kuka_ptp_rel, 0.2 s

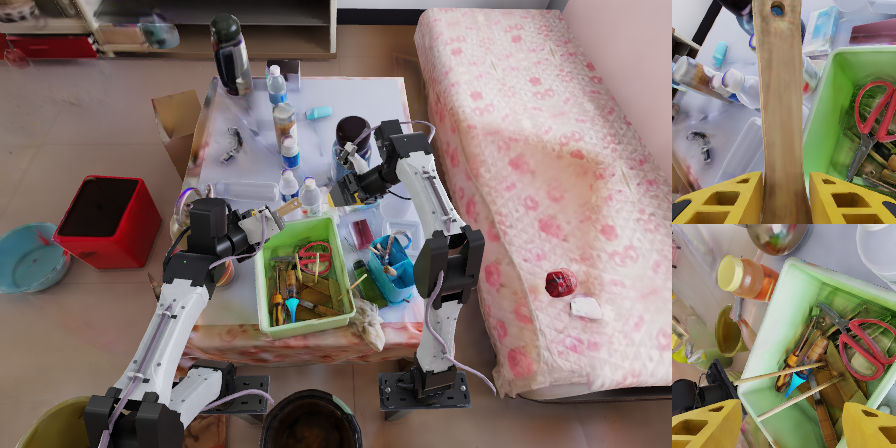R joints 11 115 116 -80 -45 -14, 381 -39 290, -2 73 -69, 49 -59 -64, 49. L joints -7 61 51 -26 18 54, 321 142 289, 72 -40 -56, -69 -47 -55, 22. Camera -134 -1 998, 54 -3 -84, -2 -100 2

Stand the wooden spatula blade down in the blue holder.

R: PTP_REL {A1 -0.46, A2 -1.47, A3 0.04, A4 0.64, A5 -0.84, A6 15.62}
R: GRIP(50.5)
L: PTP_REL {A1 -0.01, A2 -0.12, A3 -0.31, A4 0.35, A5 -0.04, A6 -0.34}
L: GRIP(0.0)
